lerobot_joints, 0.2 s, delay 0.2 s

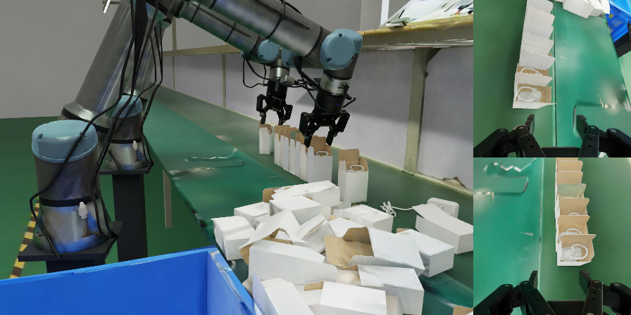R joints 100 -62 88 -113 -67 84, 592 43 129, -10 37 -92, 97 26 0, 67. L joints 97 -71 99 -102 -115 -98, 509 380 129, -20 -46 -86, -91 -24 34, 66. Camera 274 -1121 364, 7 97 -23, 100 -7 0
{"right_j1.pos": 99.5, "right_j2.pos": -62.1, "right_j3.pos": 87.7, "right_j4.pos": -113.3, "right_j5.pos": -67.2, "right_j6.pos": 84.4, "right_grip.pos": 76, "left_j1.pos": 97.0, "left_j2.pos": -70.7, "left_j3.pos": 98.6, "left_j4.pos": -101.6, "left_j5.pos": -115.4, "left_j6.pos": -98.1, "left_grip.pos": 76}

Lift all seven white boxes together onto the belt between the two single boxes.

{"right_j1.pos": 99.0, "right_j2.pos": -68.6, "right_j3.pos": 91.6, "right_j4.pos": -110.5, "right_j5.pos": -67.2, "right_j6.pos": 83.9, "right_grip.pos": 99, "left_j1.pos": 96.7, "left_j2.pos": -77.2, "left_j3.pos": 102.0, "left_j4.pos": -98.5, "left_j5.pos": -115.5, "left_j6.pos": -98.4, "left_grip.pos": 99}
